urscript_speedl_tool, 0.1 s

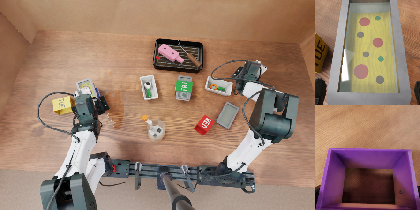R 478 804 463, 54 66 52, 70 -1 -72, 91. L -291 764 311, -31 65 69, 91 0 41, 94. Camera 858, 1 93 37, 100 -1 0

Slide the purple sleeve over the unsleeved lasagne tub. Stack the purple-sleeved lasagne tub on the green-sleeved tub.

speedl(in_tool([0.000, 0.000, 0.000, 0.00, 0.00, 0.00]), a=5) # right
rq_move(9) # right
speedl(in_tool([0.000, 0.000, 0.000, 0.00, 0.00, 0.00]), a=5) # left
rq_move(0) # left
